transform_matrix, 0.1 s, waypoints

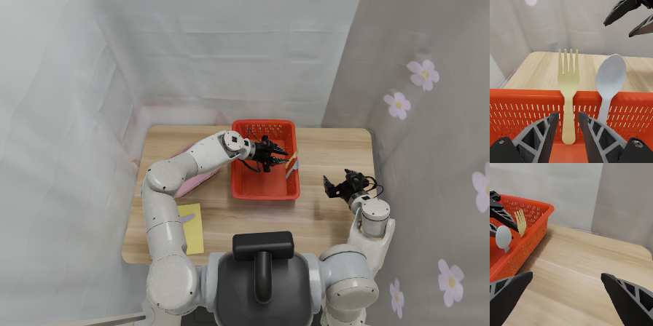R 357 -307 156, 80 20 -56, 25 -97 1, 82. L 466 -139 102, -3 -87 -49, -100 4 0, 24. Camera -32 34 1228, 39 -1 -92, -6 -100 -1
right matrix: 0.542 0.251 0.802 0.357 0.149 -0.968 0.202 -0.307 0.827 0.010 -0.562 0.156; gripper: 0.082
left matrix: -0.016 -0.999 -0.031 0.466 -0.493 0.035 -0.869 -0.139 0.870 0.002 -0.493 0.102; gripper: 0.024

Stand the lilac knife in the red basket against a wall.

left matrix: -0.004 -1.000 -0.017 0.449 -0.611 0.016 -0.791 -0.088 0.791 0.007 -0.611 0.122; gripper: 0.025
